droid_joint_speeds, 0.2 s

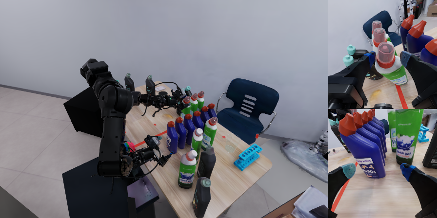R joints -31 41 -39 89 52 -18 54, 198 -185 127, 99 5 -15, 2 -98 -18, 93. L joints -34 0 52 67 2 30 30, 455 -37 227, 96 -13 -25, -22 -89 -40, 51. Camera -120 -639 784, 44 66 -60, 83 -55 0

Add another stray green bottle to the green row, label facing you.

[-0.06, 0.19, 0.02, 0.44, 0.00, -0.22, -0.28, 0.00, 0.17, -0.13, 0.07, 0.38, 0.14, 0.08, 0.22, 0.45]
